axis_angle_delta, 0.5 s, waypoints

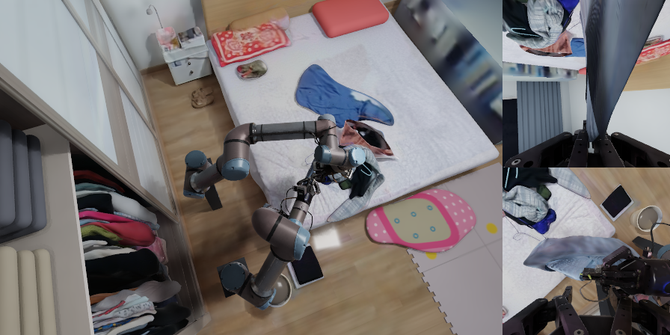R -565 5 663, 24 -24 -94, 72 70 0, 61. L -561 -3 594, -70 -71 -8, 70 -70 9, 5. Camera -74 370 1977, -13 -36 -93, -94 34 0

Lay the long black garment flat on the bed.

right position: 5.3 -1.6 6.0; rotation: 0.13 0.46 0.88 14.2; gripper: 6.1
left position: 0.0 0.0 0.0; gripper: 0.0
